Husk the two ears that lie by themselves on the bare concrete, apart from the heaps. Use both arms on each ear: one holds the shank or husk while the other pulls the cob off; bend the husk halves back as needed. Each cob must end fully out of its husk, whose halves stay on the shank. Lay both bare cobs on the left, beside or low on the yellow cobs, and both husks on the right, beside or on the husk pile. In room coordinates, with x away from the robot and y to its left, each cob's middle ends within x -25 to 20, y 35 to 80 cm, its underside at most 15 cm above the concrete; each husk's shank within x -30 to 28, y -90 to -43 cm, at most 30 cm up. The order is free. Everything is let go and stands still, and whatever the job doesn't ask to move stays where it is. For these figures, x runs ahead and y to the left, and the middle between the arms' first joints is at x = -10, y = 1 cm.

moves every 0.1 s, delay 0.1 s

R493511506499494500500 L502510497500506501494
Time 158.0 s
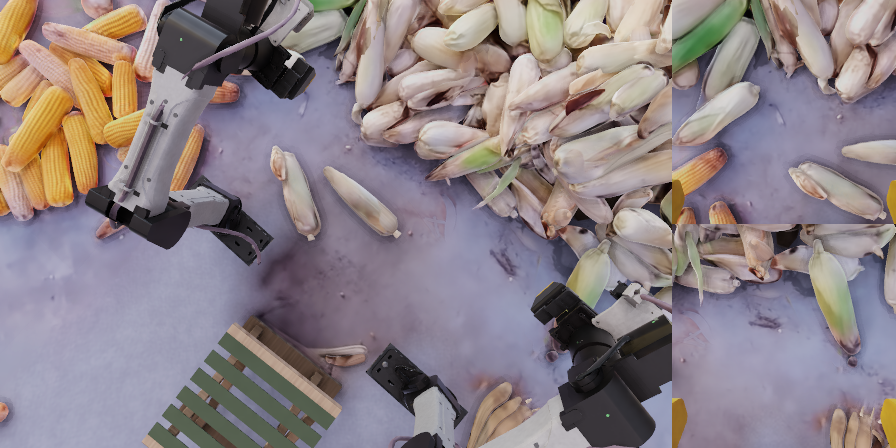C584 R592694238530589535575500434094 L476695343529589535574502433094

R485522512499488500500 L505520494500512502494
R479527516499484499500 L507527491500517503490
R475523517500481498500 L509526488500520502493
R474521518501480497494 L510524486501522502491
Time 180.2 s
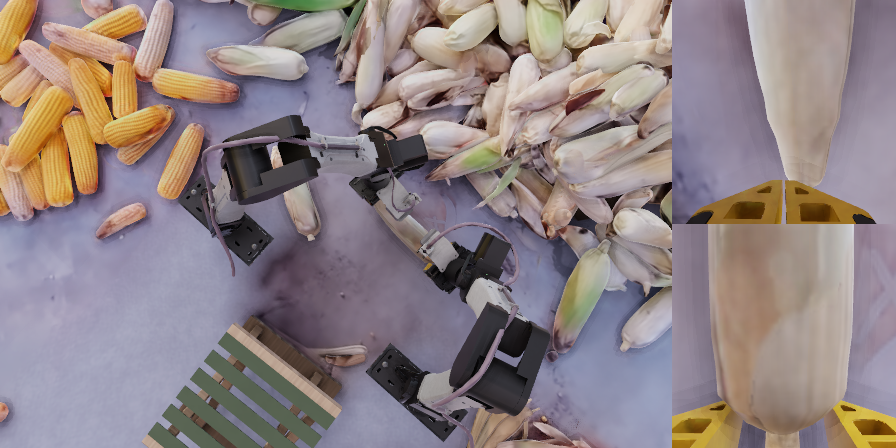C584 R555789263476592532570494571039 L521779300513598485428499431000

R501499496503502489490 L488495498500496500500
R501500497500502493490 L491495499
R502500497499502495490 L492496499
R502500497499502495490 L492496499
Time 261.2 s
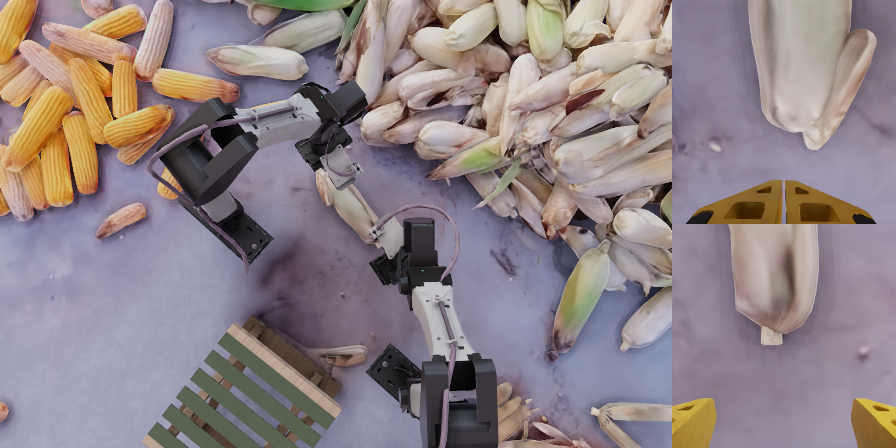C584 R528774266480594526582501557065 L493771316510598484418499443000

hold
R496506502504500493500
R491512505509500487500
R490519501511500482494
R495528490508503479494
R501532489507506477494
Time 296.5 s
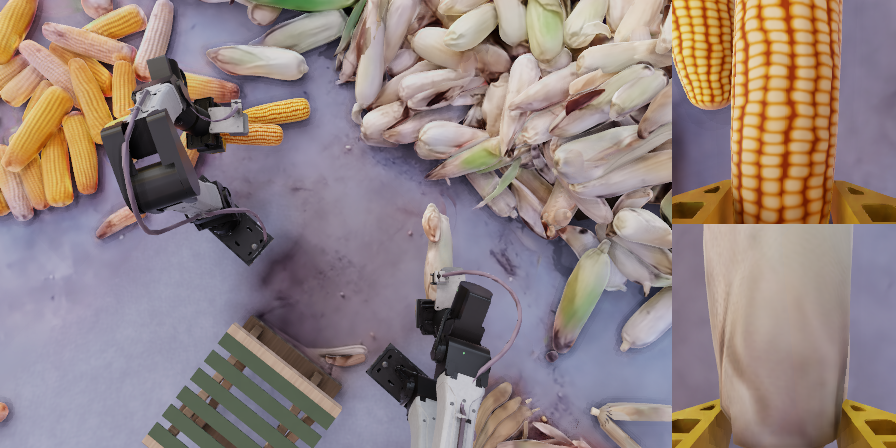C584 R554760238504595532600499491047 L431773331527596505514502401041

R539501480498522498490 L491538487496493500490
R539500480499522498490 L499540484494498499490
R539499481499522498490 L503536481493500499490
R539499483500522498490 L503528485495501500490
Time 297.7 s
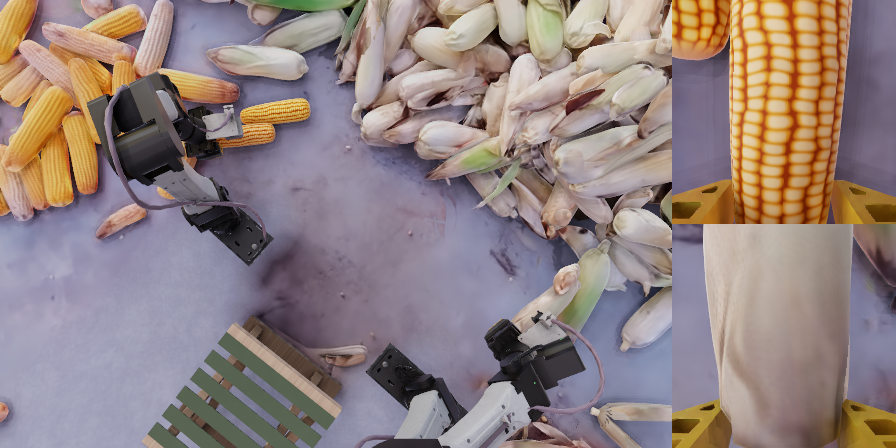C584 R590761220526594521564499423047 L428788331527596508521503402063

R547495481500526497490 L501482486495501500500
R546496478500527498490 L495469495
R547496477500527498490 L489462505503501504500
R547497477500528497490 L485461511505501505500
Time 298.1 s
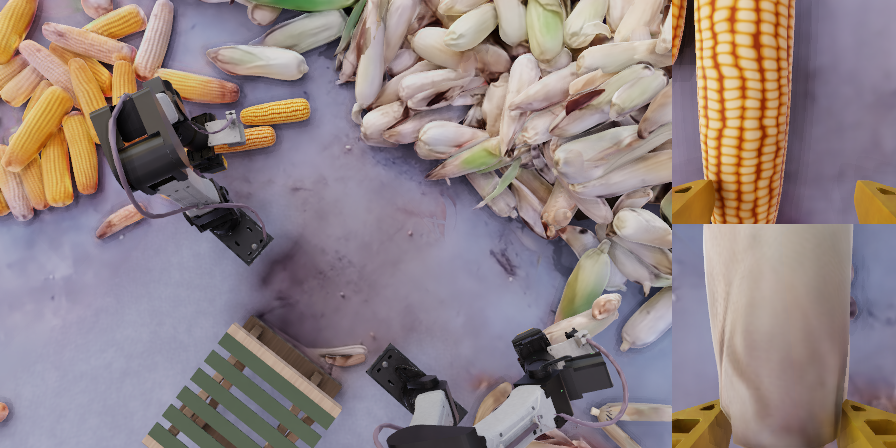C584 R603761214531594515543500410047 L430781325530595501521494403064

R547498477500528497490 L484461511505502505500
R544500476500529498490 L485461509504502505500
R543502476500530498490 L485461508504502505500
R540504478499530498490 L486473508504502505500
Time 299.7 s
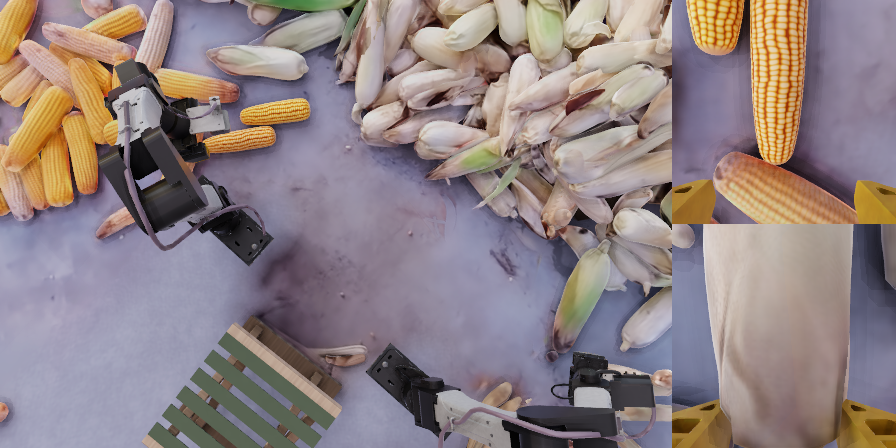C584 R634785199540592499490503401047 L425765328526596505520499402064

R493518495497501504490
R494512495497501503490
R496510495497501502490
R496511495497501503526
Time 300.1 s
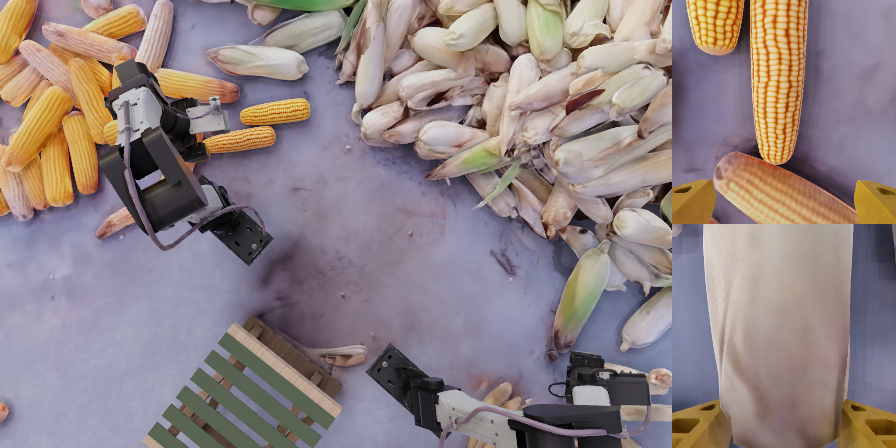C584 R634787199539592499490503401047 L425765328526596505520499402064

R496510495497501503526
R496509495497501502521
R498505496
R499503497
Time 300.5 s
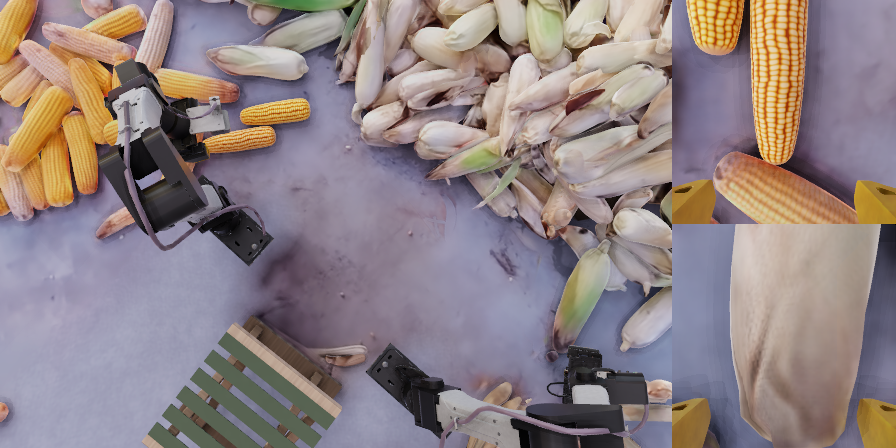C584 R633788198538592497489501401071 L425765328526596505520499402064

R498503498
R496489500
R495476500
R495463501
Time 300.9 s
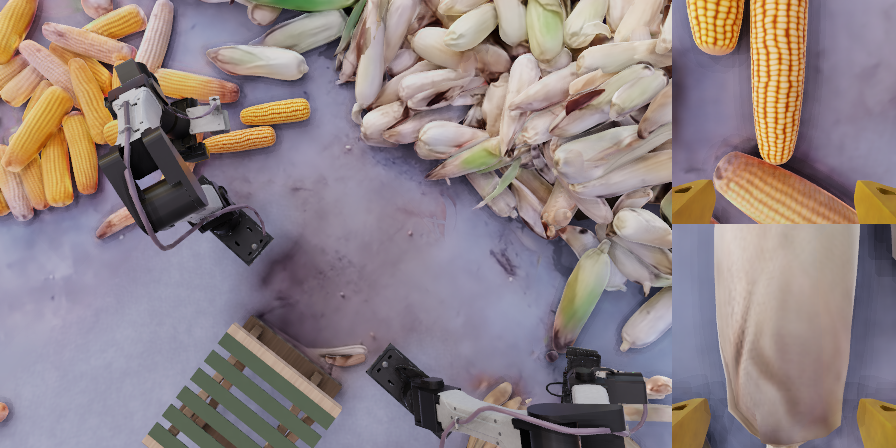C584 R630789198533594496489499401071 L425765328526597505520499402064

R503450502501500495500
R505449503501500494500
R506455503501500494500
R509460503501500494500
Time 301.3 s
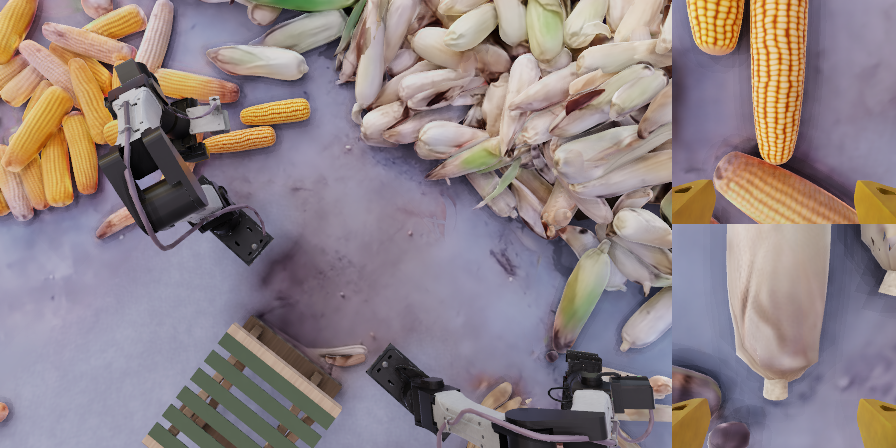C584 R627779197532595495489499401071 L425765328526597505520499402064

R512467503501500494500
R514468503501500493500
R513469503501500493500
R512468503501500493500
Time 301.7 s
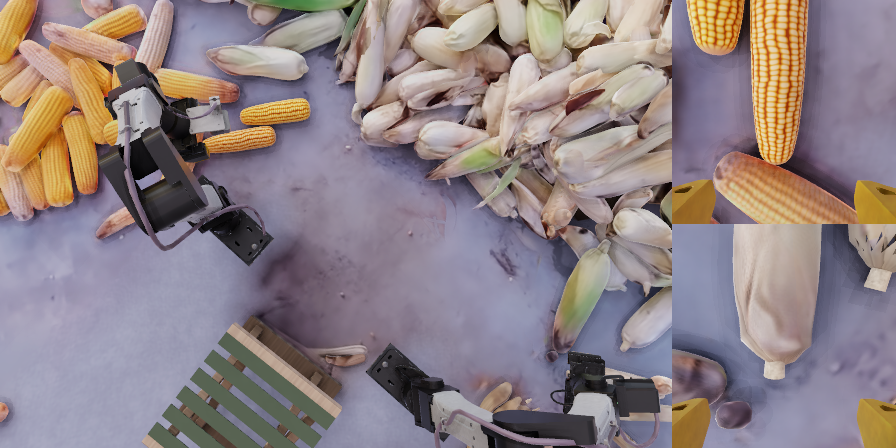C584 R626775197531595495489499401071 L425765328526597505520499402064

R513468503501500493500
R514469503501500493500
R513470503502500493500
R513470503502500493500
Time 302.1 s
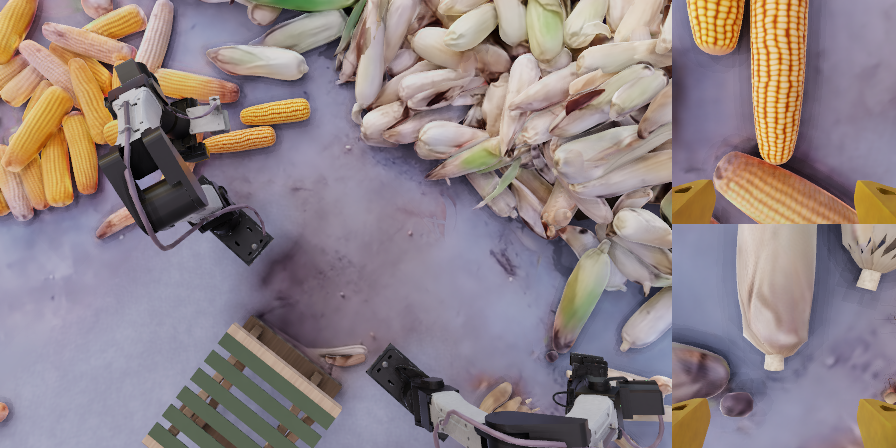C584 R626771197532595495489498401071 L425765328526597505520499402064

R513471504502500493500
R513474504502500493500
R513477504501500493500
R512479504501500494500
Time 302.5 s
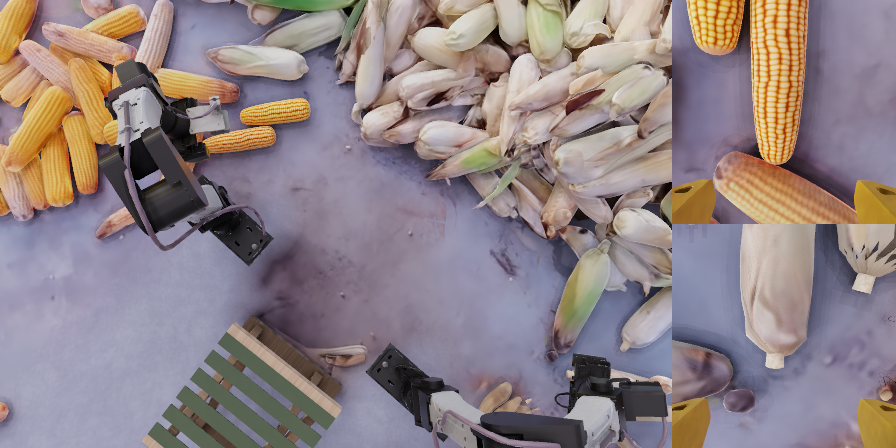C584 R626769197532595495489499401071 L425765328526597505520499402064

R512479504502500494500
R512479503502500494500
R511482503502500494500
R506489503501500497500
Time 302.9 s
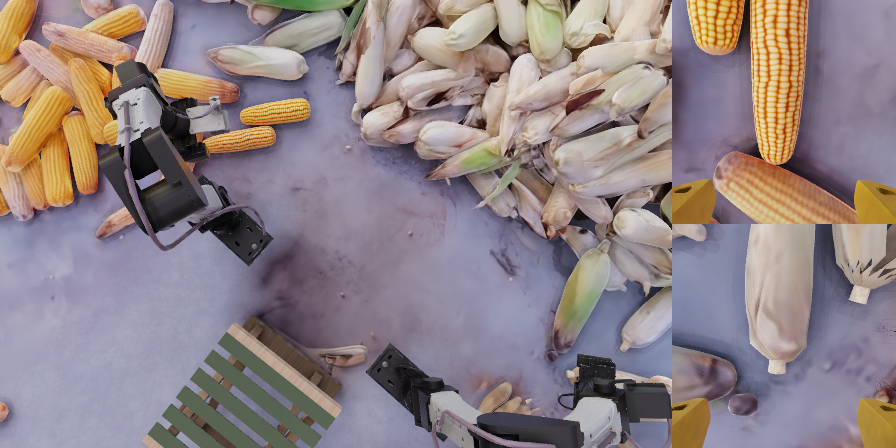C584 R629765197537593495489499401071 L425765328526597505520499402064

R501497503
R500500502
R500500502
R500500502
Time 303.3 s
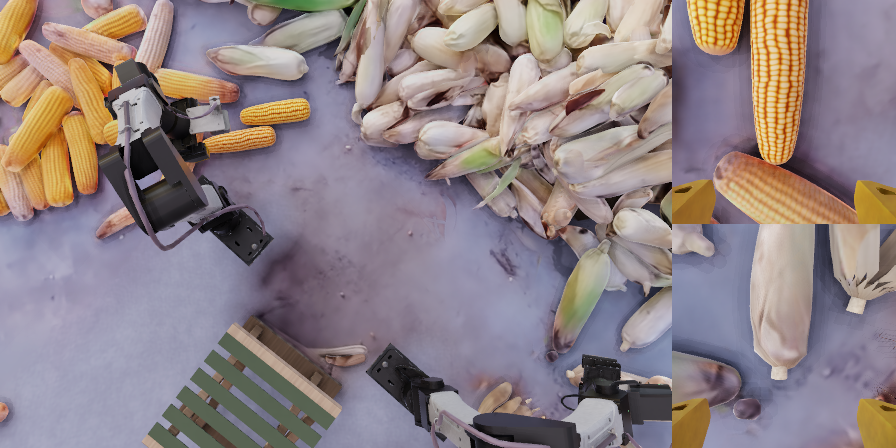C584 R629764197537593495489500401071 L425765328526596505521499402064

R500500502
hold
hold
hold
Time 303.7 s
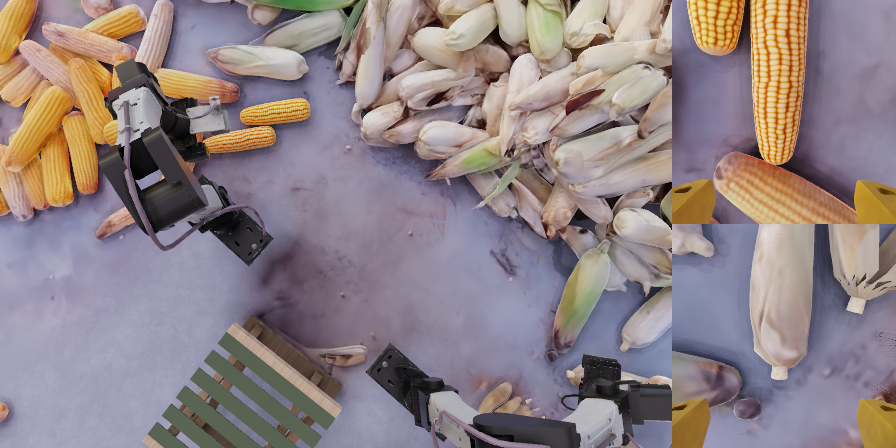C584 R629764197537593495488500401071 L425765328526596505521499402064

hold
hold
hold
hold
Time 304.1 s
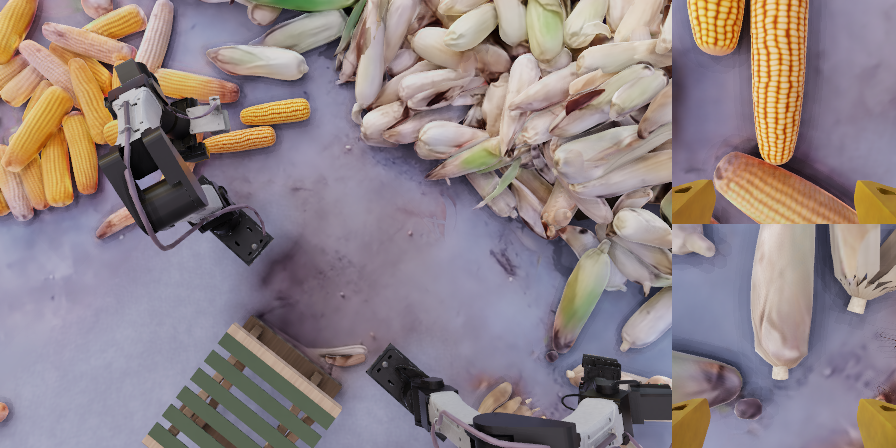C584 R629764197537593495488500401071 L425765328526596505521499402064

hold
hold
hold
hold
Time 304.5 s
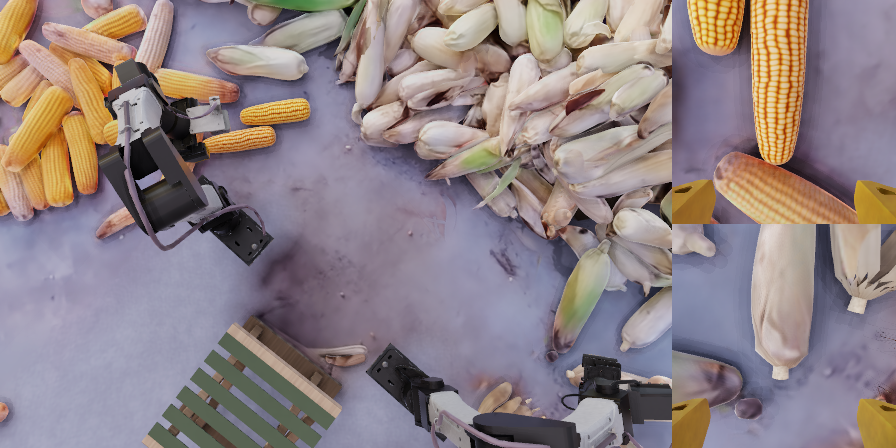C584 R629764198537593495489500401071 L425765328526596505521499402064

done
